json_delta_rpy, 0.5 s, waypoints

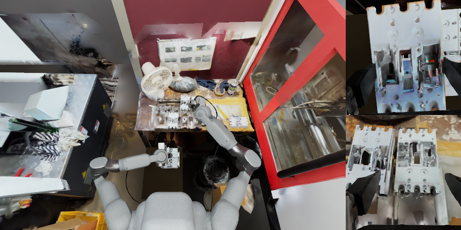R 758 -171 152, 66 2 -75, 0 -100 -2, 82. L 425 75 -81, 26 0 -97, 0 -100 0, 74. Camera 65 -26 1229, 49 3 -87, 1 -100 -2

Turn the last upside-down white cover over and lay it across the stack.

{"right": {"position": {"x": 11.5, "y": -7.6, "z": 0.1}, "rotation": {"roll": -2.4, "pitch": 0.6, "yaw": -1.0}, "grip": 0.81}, "left": {"position": {"x": 2.5, "y": 2.5, "z": 0.7}, "rotation": {"roll": 0.3, "pitch": -0.3, "yaw": 0.0}, "grip": 0.33}}
